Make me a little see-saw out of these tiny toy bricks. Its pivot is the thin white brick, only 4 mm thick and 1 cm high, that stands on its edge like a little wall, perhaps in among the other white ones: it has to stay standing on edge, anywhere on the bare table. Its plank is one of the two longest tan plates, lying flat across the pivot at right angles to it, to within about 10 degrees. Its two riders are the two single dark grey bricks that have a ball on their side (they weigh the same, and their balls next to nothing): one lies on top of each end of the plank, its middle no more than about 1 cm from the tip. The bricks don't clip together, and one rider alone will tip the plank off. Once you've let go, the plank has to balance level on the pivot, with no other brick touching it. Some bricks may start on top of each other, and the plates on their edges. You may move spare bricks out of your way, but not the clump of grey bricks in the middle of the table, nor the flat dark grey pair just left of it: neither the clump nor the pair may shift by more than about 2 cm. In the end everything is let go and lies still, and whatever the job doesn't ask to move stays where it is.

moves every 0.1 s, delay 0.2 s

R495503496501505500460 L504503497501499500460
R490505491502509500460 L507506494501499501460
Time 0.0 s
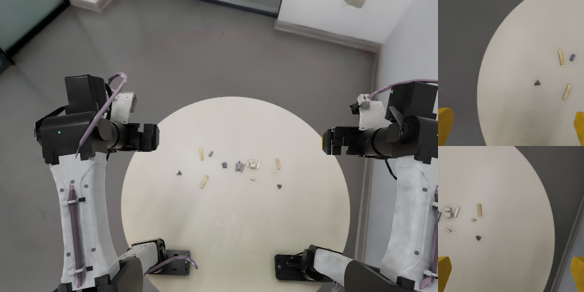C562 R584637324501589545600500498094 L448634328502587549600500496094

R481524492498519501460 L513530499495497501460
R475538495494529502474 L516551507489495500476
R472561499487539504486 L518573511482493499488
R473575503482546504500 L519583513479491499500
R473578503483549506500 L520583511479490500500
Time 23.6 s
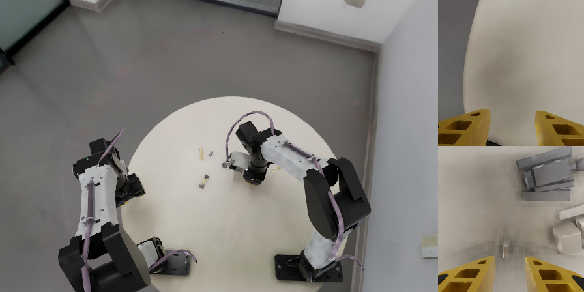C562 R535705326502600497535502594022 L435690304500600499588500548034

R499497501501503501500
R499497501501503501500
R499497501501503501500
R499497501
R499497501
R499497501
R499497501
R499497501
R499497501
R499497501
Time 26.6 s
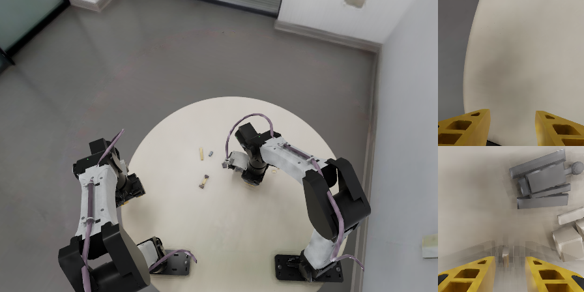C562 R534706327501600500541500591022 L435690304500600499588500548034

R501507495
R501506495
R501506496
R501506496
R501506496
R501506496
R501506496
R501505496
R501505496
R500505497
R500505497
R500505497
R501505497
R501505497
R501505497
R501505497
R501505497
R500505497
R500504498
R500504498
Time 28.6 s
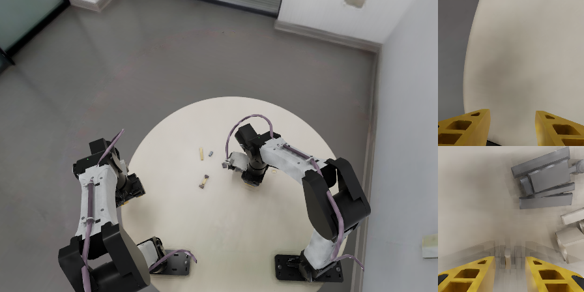C562 R534707326501600499541500591022 L435690304500600499588500548034

R501504499
R501504499
R501504499
R501506498
R501507498
R501507498
R501506499
R501505499
R501505499
R501505499
R501505499
R500504499
R501505499
R501505499
R501505499
R501505499
R501505499
R500503499
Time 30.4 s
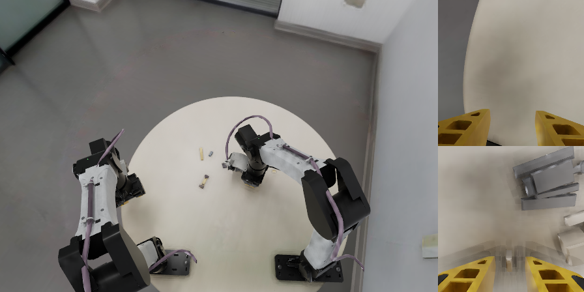C562 R534707326501600499541500591022 L435690304500600499588500548034

hold
hold
hold
R500500500500500500495
R500500500500501500495
R500500500500500500492
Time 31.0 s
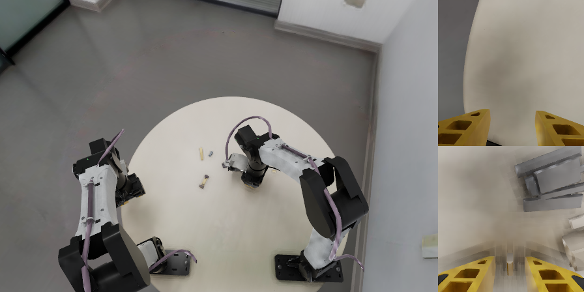C562 R534708325502600498541501591021 L435690304500600499588500548034

R500500500500500500492
R500500500500500500494
R500500500500500500495
R500500500500500500495
R500500500500500500495
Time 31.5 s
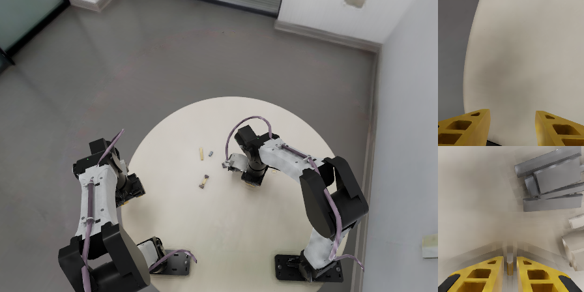C562 R534708325502600498541501591007 L435690304500600499588500548034

hold
hold
hold
R500500500500500500506
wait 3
R494479510505500503500
R489458520511500507500
R479447517511500507500
R471439510511500507500
R456458490504500503500
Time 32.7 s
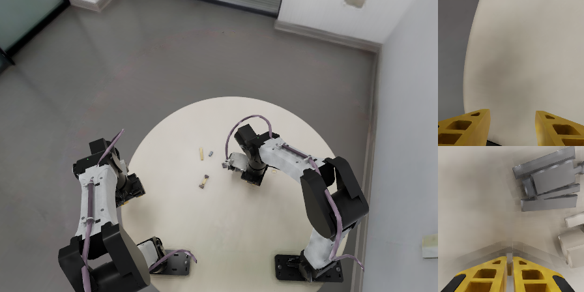C562 R533706326501600499541500591003 L435690304500600499588500548034

R447479474497500498500
R444492474497501498500
R446501482499503500500
R463511490500505501500
R477519495501505501500
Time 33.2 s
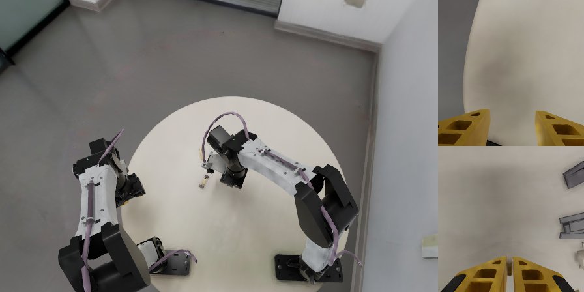C562 R513698318502600498536501593003 L435690304500600499588500548034

R489521500501503501500
R498521499500499500500
R503516497499500499500
R502511497500502499500
R501506498
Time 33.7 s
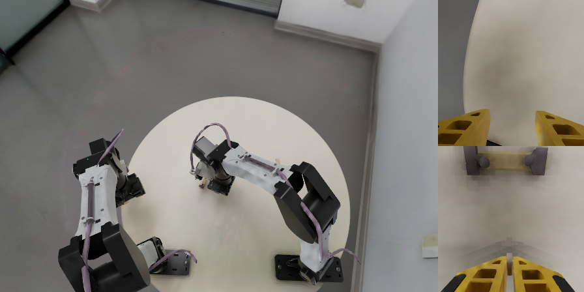C562 R507705317501600499538501592003 L435690304500600499588500548034

R500505499
R501503499
R501502500
hold
hold
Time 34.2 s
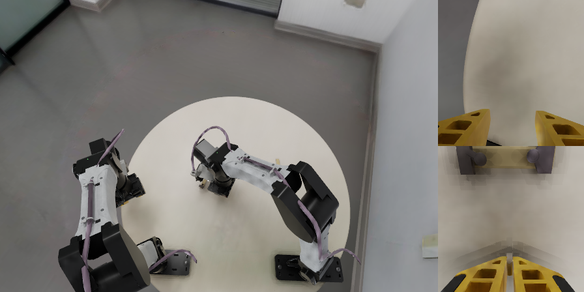C562 R507707316501600499540501592003 L435690304500600499588500548034

R500503499
R500504499
R501504499
R501504499
R501503499
R501502500
hold
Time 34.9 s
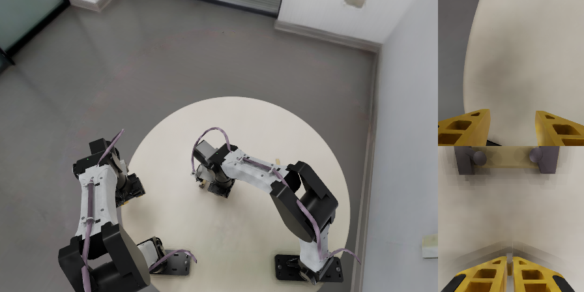C562 R507708316501600499540501592003 L435690304500600499588500548034

hold
R500501500
R500502500
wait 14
R501501499499500500490
R501500499
R501500499499500500523
R501500499499500500523
R501499500499500500514
hold
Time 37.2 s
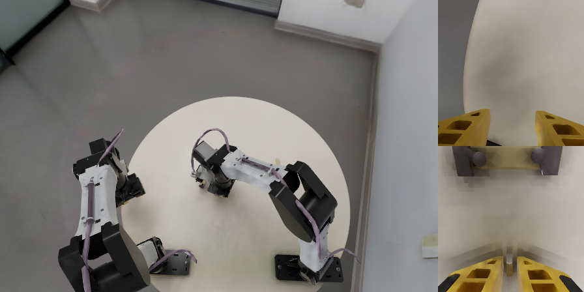C562 R507709316502600499540500592017 L435690304500600499588500548034

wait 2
R493476508504500505500
R484454516508500510500
R476449519507500508540
R468447523506500507540
R462454521503500504525
R461469515499500499507
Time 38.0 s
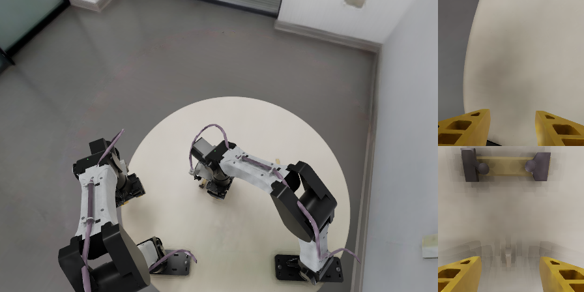C562 R505703318501600500540500592054 L435690304500600499588500548034

R464490513
R466501515
R480509511502501503500
R491514506502501502500
R495509503502501503500
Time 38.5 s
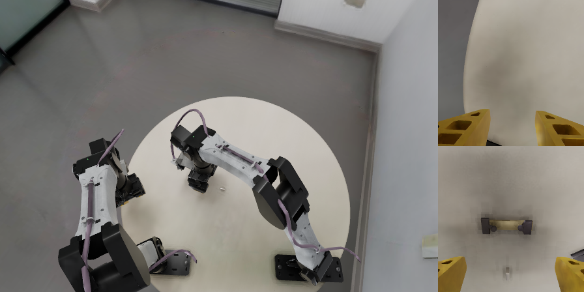C562 R493700324504600497539501592070 L435690304500600499588500548034

R499506499
R500502499
R498500500
R498498500
R498497500
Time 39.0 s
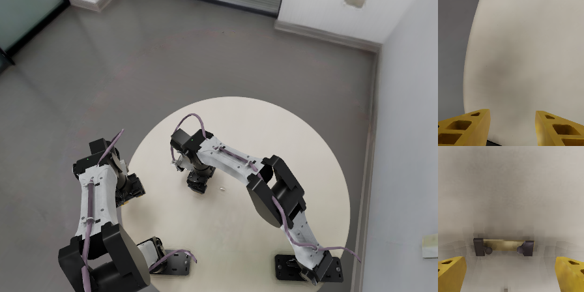C562 R492705324503600498539501592070 L435690304500600499588500548034

R498496500
R498495500
R498496500
R498496500
R498496500
R498496500
R498496500
R498496500
R498496500
R498496500
R499496501
R499496501
R499496501
R499496501
R499496501
R499496501
R499496501
R499497501
R499497501
R499497501
R499497501
R499497501
R499497501
R499500500
R498502500
R498503499
R499505497
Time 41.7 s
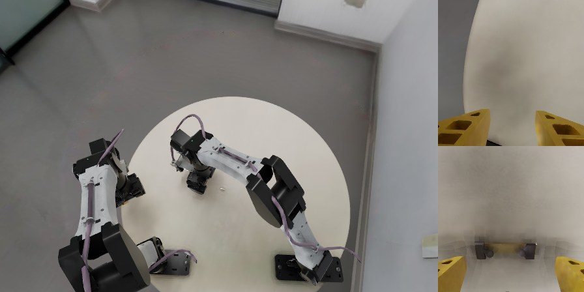C562 R491705325502600499540500592070 L435690304500600499588500548034

R499507496
R500509495
R502511495
R503511495
R503511496
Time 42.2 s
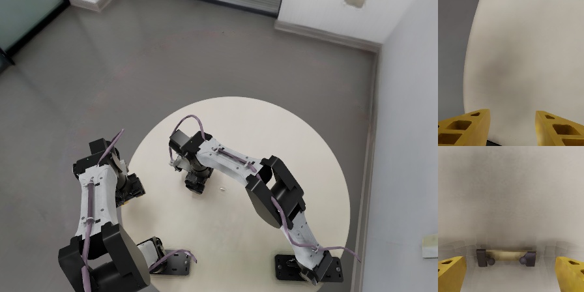C562 R489706325500600500540500592070 L435690304500600499588500548034

R504510496
R504510495498500497500
R504509495498500497500
R504509496498500497500
R504509496
R504509496
R504509496
R504509496
R504509497
R504508497
R503508497
R503508498
R503508498
R503508498
R503508498
R503508498
R503508498
R503506499
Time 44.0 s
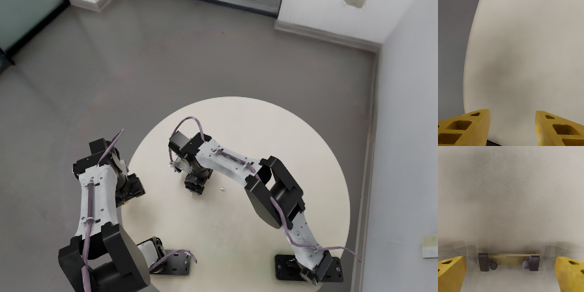C562 R489707324500600500540500592070 L435690304500600499588500548034

R502503499
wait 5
R501502500
R501503500
R500503500
R500502500
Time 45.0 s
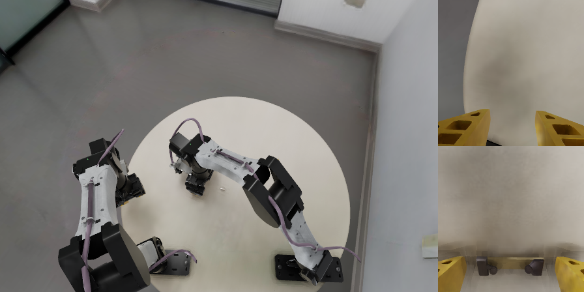C562 R490708324502600499540500592070 L435690304500600499588500548034

hold
hold
hold
R500500501501500500482
R500500501501500500482
R500500500500500500492
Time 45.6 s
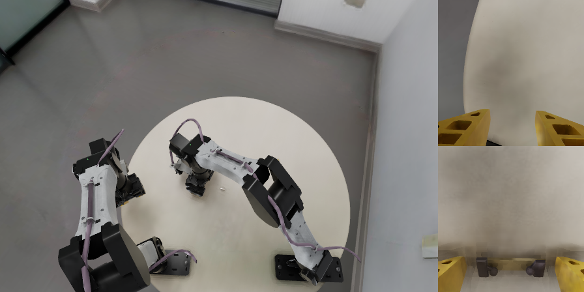C562 R490709323502600498540500592065 L435690304500600499588500548034

hold
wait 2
R499500500500500501492
R500500500500500501492
R500500500500500501494
R500500500500500501495
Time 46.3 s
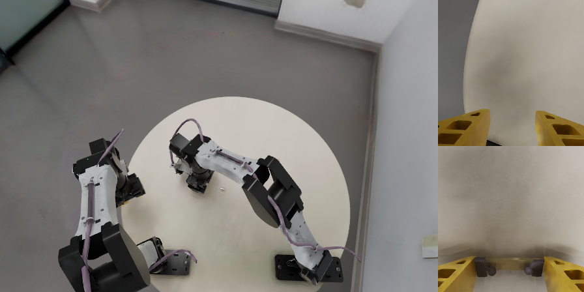C562 R490709323503600499540500592050 L435690304500600499588500548034

R500500500500500501495
R493480506504500505505
R486460512507500509500
R491449515507499509500
R496438519508497510500
R516441507505497506500
R534449494502497502500
R542462492502499503500
R540474495504499504500
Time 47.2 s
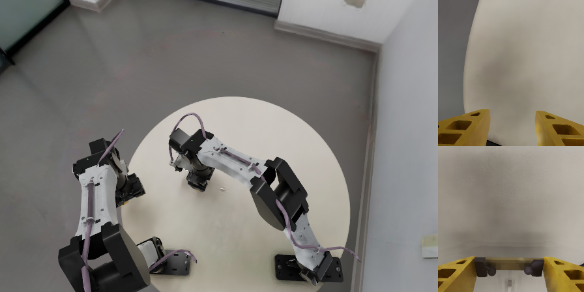C562 R494698322502600499538500592050 L435690304500600499588500548034

R531485499504499505500
R523491501504498505500
R513499502503499504500
R505505502502500503500
R499508501501501502500
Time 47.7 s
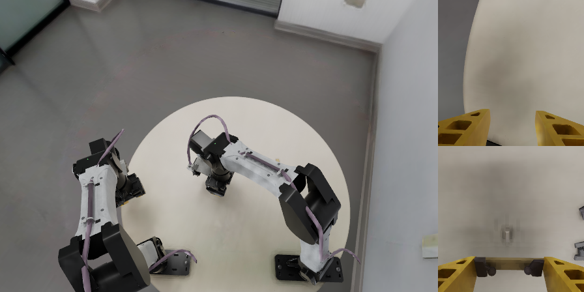C562 R506697317502600499538500592050 L435690304500600499588500548034

R498510499500502500500
R498507500
R499506502
R498502502
R498500503
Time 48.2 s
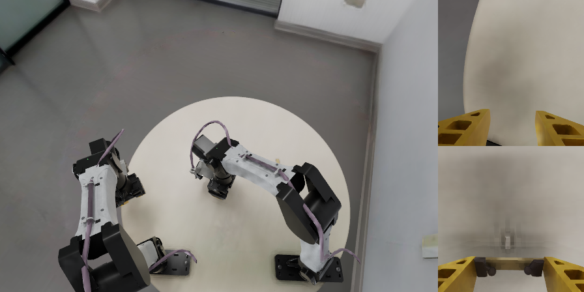C562 R507702317503600498540500592050 L435690304500600499588500548034

R498499503
R498499503
R498499502
R498499502
R498499502
R498498503
R498498503
R498498502
R498498502
R498498502
R498498502
R498498502
R498498502
R498498502
R499498502
R499498502
R498498502
R499498502
R499498502
R499498502
R499498502
R499498502
R499498502
R498501501
R497504501
R498505500
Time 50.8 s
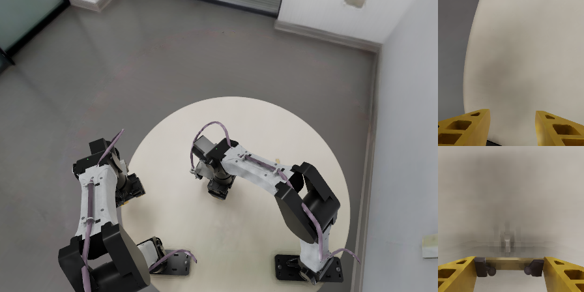C562 R507702317503600499540500592050 L435690304500600499588500548034

R500507497
R500509496
R501510495
R503511494
R504509494
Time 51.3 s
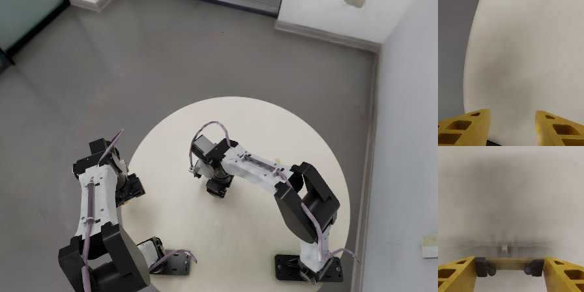C562 R506703318501600501540499591050 L435690304500600499588500548034

R504507495
R503506495
R503506495
R503506495
R503506495
R503506495
R502504496
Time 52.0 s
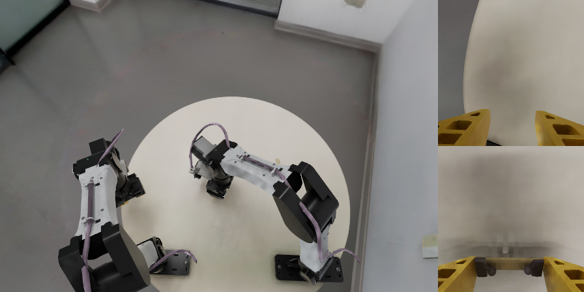C562 R506704318501600500540499591050 L435690304500600499588500548034

R501502498
hold
R501502499
R501503499
R501503499
R500503499
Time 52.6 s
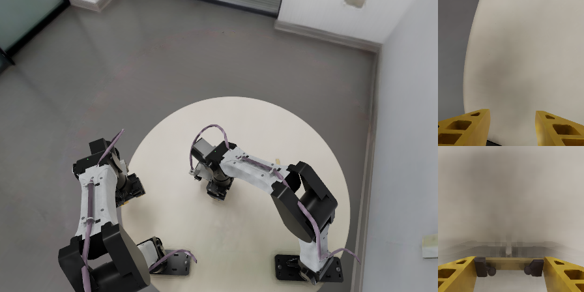C562 R506706317502600499540500592050 L435690304500600499588500548034

R500502500
hold
hold
hold
hold
R500501500
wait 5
R501501500
R501502500
R500502500
R501501499
R501501499
R501502499
R501501499
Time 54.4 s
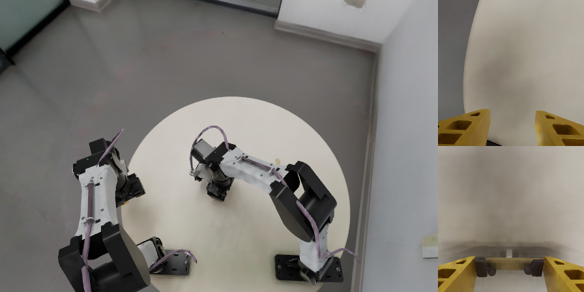C562 R506707316502600499540500592050 L435690304500600499588500548034

R501501499500500500528
R501501499500500500528
R500500500500500500515
hold
hold
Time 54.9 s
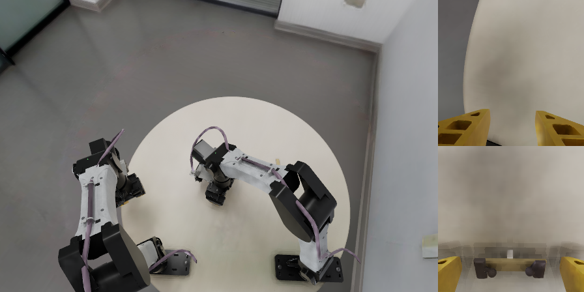C562 R507707316502600499540500592077 L435690304500600499588500548034

hold
R492481507504500505500
R485463514508500509500
R485451514508500509500
R485440513508500509500
R494443506505500506500
R502452498501500502500
R503470497499500500500
R499481501500500501500
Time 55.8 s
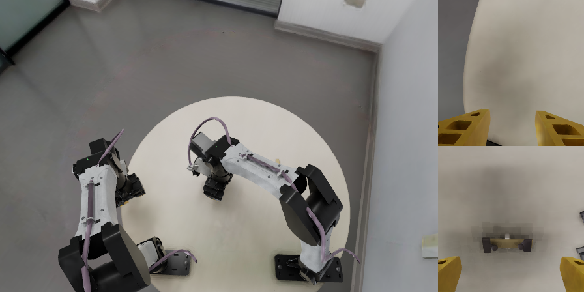C562 R506697317501600500540499592077 L435690304500600499588500548034

R495484504502500502500
R495486504502500503500
R495487504502500503500
R495488504502500503500
R495488504502500503500
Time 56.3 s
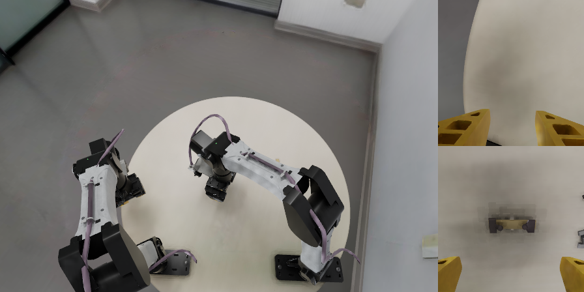C562 R507694316504600497540501592077 L435690304500600499588500548034

R495487504502500503500
R495488504502500503500
R495488504502500503500
R495488504502500503500
R495488504502500503500
R495488504502500503500
R496489504502500503500
R497491502
R499493501
R499493501
R499493501
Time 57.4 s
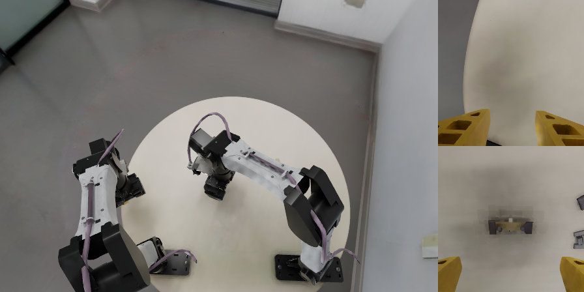C562 R506692317502600498540500592077 L435690304500600499588500548034

R499493501
R499494501
R499494501
R499494501
R499494501
R499495501
R500495501
R500495501
R500495501
R500495501
R500495501
R500495501
R500496501
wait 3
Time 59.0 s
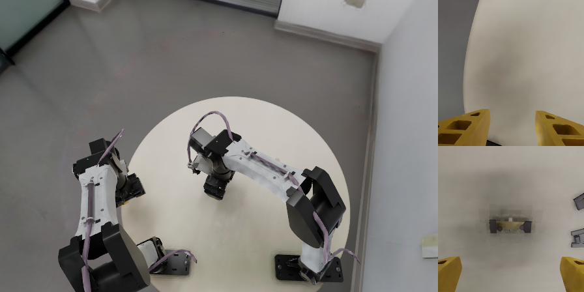C562 R506691317501600499540500592077 L435690304500600499588500548034

hold
hold
hold
hold
hold
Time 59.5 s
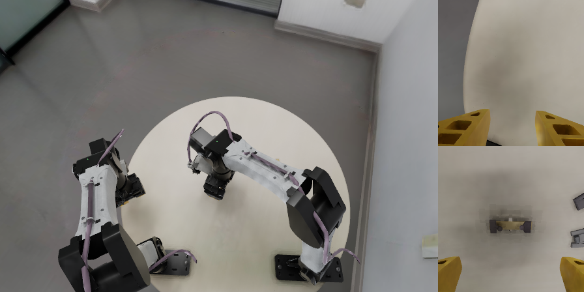C562 R506691317501600499540500592077 L435690304500600499588500548034

done
